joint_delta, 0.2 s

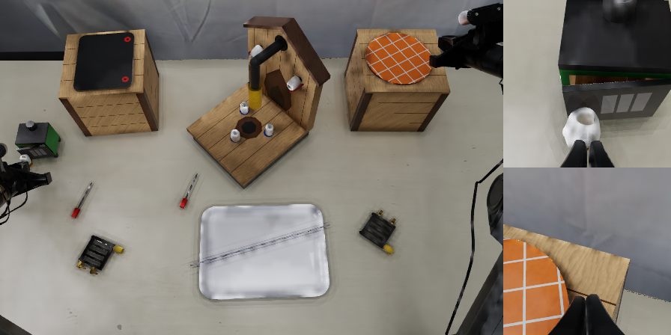R joints -20 137 -120 54 44 -67, 617 -388 195, 79 30 -53, 35 -94 0, 0. L joints 38 113 -54 75 -24 -49, 406 501 52, 74 6 -67, 7 -100 -1, 0. Camera 4 6 852, 45 0 -89, 0 -100 -1

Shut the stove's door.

L508523464564484452500
